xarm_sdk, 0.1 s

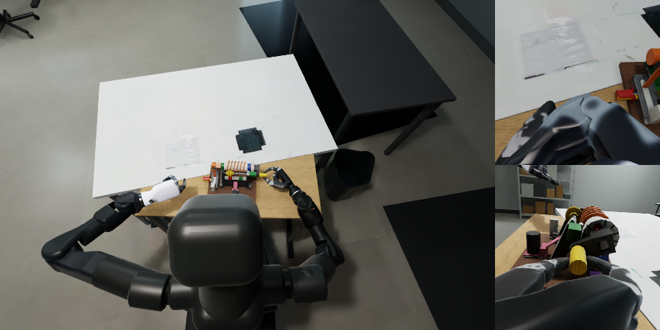R 474 -151 85, 10 99 0, 99 -10 11, 17, tips -22 109 163, -23 147 180, -27 98 112, -46 102 113, -63 103 107. L 430 237 156, 71 -11 -70, -12 -99 3, 49, tips 47 102 159, 50 173 163, 42 111 103, 62 113 95, 77 117 89. Camera -27 -37 1125, 47 -3 -88, -4 -100 2
right.set_servo_cartesian([474.0, -150.7, 85.2, 91.4, -83.7, 172.8])
right.set_gripper_position(202)
right.move_thumb(-22.1, 108.7, 162.7)
right.move_index(-23.4, 146.8, 179.9)
right.move_middle(-27.0, 97.6, 111.9)
right.move_ring(-46.4, 102.4, 113.5)
right.move_little(-63.5, 102.8, 107.1)
left.set_servo_cartesian([429.9, 236.8, 155.7, 177.6, -45.6, -5.4])
left.set_gripper_position(572)
left.move_thumb(47.2, 101.6, 159.4)
left.move_index(49.5, 172.7, 162.9)
left.move_middle(42.0, 110.9, 102.5)
left.move_ring(61.7, 112.8, 95.1)
left.move_little(77.4, 117.1, 89.0)

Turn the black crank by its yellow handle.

right.set_servo_cartesian([471.6, -151.6, 103.1, 93.4, -84.1, 171.6])
right.set_gripper_position(0)
right.move_thumb(-22.1, 108.4, 162.8)
left.set_servo_cartesian([429.7, 236.7, 155.6, 177.5, -45.5, -5.4])
left.set_gripper_position(607)
left.move_thumb(47.2, 102.1, 159.4)
left.move_index(49.6, 171.9, 163.0)
left.move_middle(41.9, 110.9, 102.5)
left.move_ring(61.6, 112.9, 95.0)
